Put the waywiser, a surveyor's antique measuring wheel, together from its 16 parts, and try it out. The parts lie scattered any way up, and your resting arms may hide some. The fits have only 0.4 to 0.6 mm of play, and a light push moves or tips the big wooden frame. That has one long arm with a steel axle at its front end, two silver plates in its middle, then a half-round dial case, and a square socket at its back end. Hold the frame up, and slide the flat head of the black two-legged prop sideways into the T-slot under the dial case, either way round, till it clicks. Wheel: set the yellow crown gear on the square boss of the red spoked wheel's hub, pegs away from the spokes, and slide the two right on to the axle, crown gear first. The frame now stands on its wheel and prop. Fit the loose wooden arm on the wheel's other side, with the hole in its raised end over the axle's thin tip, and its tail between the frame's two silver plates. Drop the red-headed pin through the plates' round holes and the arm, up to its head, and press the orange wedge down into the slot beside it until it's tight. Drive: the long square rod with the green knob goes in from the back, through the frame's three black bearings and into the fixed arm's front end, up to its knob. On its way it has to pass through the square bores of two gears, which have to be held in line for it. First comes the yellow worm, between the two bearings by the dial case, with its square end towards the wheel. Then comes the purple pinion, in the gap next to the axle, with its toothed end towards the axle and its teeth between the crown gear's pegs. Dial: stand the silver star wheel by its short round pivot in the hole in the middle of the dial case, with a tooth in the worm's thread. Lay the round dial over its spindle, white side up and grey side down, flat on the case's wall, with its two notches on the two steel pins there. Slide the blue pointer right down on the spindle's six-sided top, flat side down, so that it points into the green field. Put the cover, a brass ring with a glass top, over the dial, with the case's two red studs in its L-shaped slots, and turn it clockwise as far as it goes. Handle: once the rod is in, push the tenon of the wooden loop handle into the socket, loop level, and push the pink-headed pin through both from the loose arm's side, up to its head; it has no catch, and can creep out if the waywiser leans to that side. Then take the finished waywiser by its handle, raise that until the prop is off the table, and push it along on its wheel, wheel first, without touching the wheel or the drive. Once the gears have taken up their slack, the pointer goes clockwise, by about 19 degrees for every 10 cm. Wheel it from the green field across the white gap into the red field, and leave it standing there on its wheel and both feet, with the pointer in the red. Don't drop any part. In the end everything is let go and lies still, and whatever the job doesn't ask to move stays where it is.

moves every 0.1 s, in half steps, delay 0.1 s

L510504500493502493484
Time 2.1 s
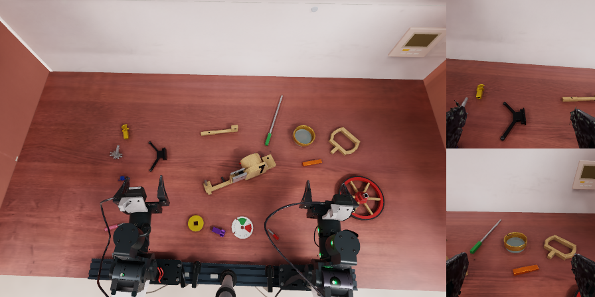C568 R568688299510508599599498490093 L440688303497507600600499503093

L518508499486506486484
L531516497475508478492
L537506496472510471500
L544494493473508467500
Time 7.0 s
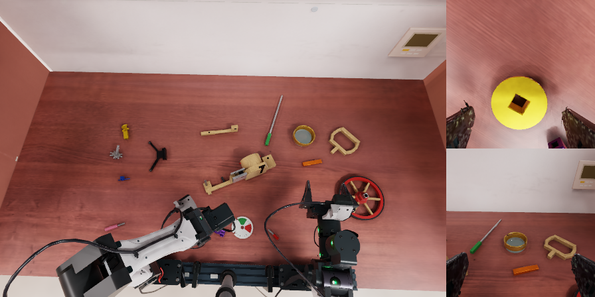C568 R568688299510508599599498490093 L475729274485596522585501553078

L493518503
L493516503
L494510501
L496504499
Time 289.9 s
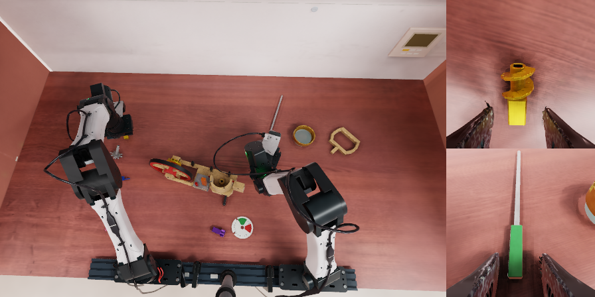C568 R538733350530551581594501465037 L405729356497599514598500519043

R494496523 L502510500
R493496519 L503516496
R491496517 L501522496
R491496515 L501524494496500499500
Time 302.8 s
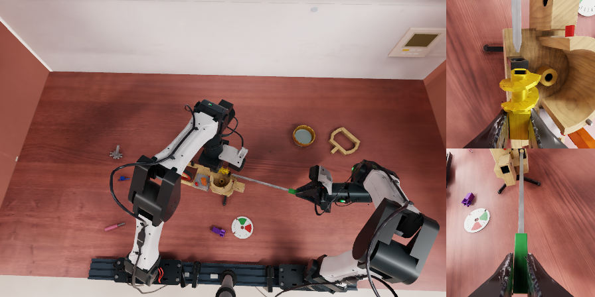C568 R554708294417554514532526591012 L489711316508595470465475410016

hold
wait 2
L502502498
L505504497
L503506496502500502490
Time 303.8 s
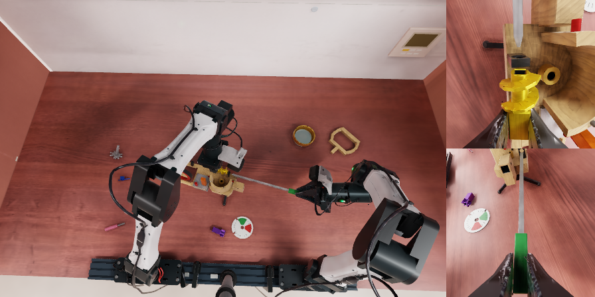C568 R554708294417554514532526591012 L488712316507596471466475409016

L503510494502498511490
L503512494502500512490
L503514494502500512490
L503510496502500511490
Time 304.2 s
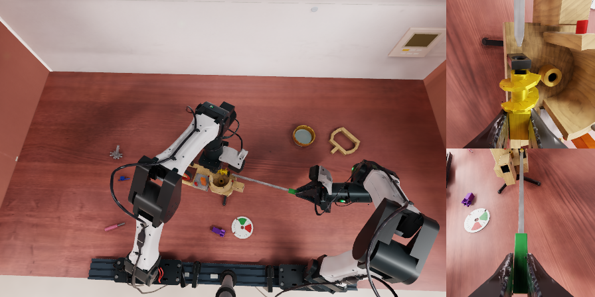C568 R554708294417554514532526591012 L488712316503596472467475409016

L503510496501500508490
L503510496
L505510497
L505510497
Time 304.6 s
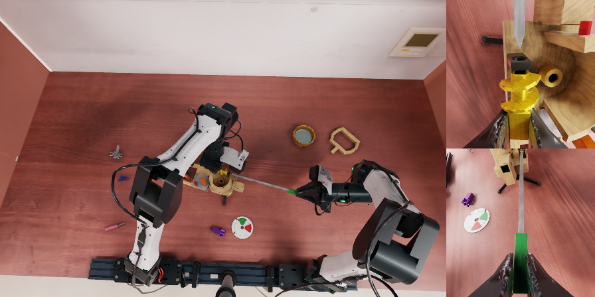C568 R554708294417554514532526591012 L488712316501596474468475409016

L505508497
L502508498
L502508500
L502508500
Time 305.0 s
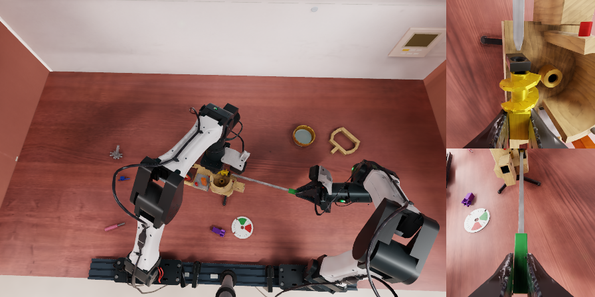C568 R554708294417554514532526591012 L488712315500597474468475409016

L502508500
L502508500
L502506500
L502504500
hold
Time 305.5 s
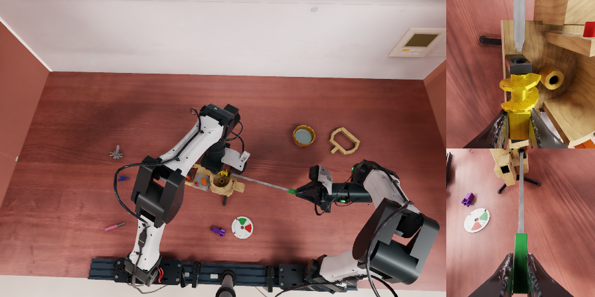C568 R554708294417554514532526591012 L488713315499596473468474409016

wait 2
R498500500 L499500504
R498500502 L499500508
R496500501 L499500506
R493500503 L499498508
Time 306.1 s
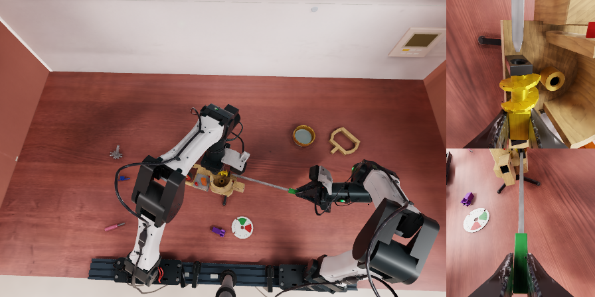C568 R554709295417554514532526591012 L488714315499596473468474409016

R491500503 L501496508
R488498502 L501498508
R484498501 L501498508
R481496503 L499498506
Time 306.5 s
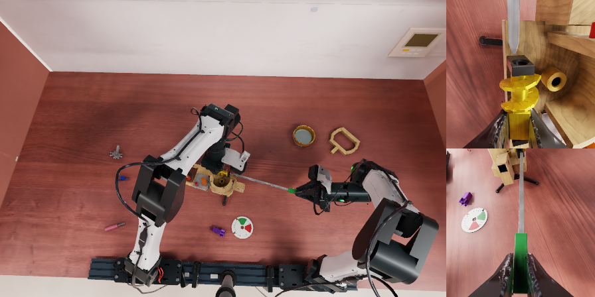C568 R553709295417554514532526591012 L488714316499596473468474409016

R481494503 L499498504
R481492503 L502496502
R481492505 L502498502
R477492504
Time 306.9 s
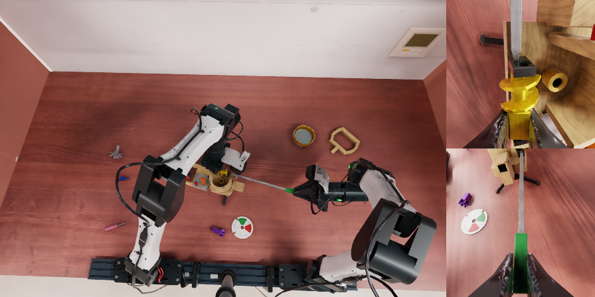C568 R552710295417554514533527591012 L488714316498596474468475409016

R475492504 L504498499
R475490502 L507498497
R475490502 L509498495
R473492502 L511498494
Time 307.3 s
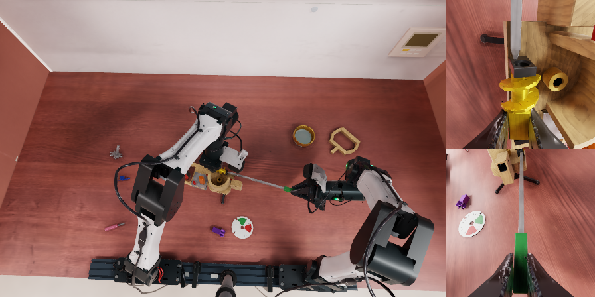C568 R550710296418555515533526591012 L486714317497597475469475408016

R476492500 L511498492497500493490
R478492498 L514500490497500493490
R480492499 L514498488497500493490
R482492499 L514498488497500493490
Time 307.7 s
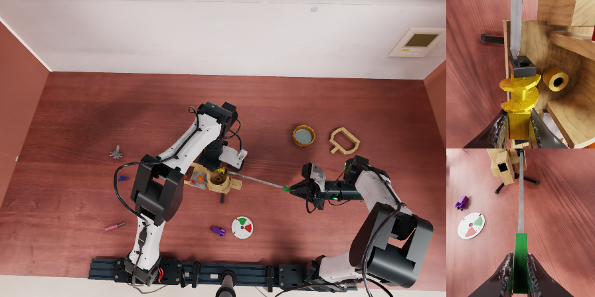C568 R550710297418555515534526590012 L485714318497597475469475408016

R482492499 L514498488497500493490
R480492499 L514498488497500493490
R482492499 L514500488497500493490
R482492499 L514498488497500493490
R482492499 L514498488495500493490
R482492499 L514498488497500493490
R482492499 L514498488497500493490
R482492499 L514498488497500493490
R482492499 L512500488497500493490
R492494499 L512498488497500495490
R501494496500498502490 L512498488497500495490
R511496496 L512500488497500493490
R519496493 L512500490497500495490
R521494495 L506498491
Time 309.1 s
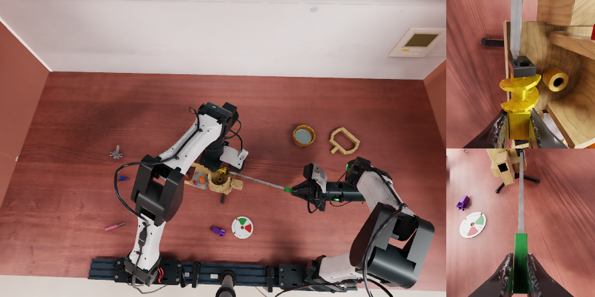C568 R551710295418555515535528589012 L488714317500597474468475408016

R520494499506496501490 L497498495
R520492503508494501490 L490498500
R513492506508496501490 L485498506
R513492506508494499490 L482498509503500507490
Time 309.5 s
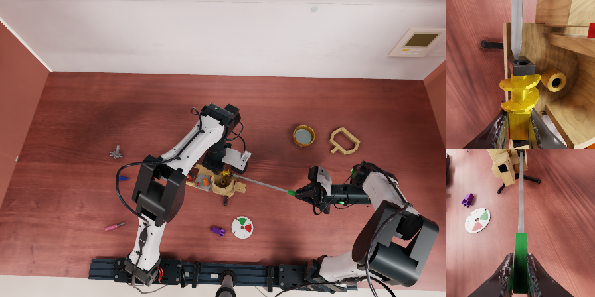C568 R554709293417554514534529589012 L490714315503596471467474409016

R515490505508496499490 L482498509505500507490
R521490506508496499490 L482500511505500507490
R521492506506496499490 L482500511505500507490
R517496509506496499490 L482500509505500507490
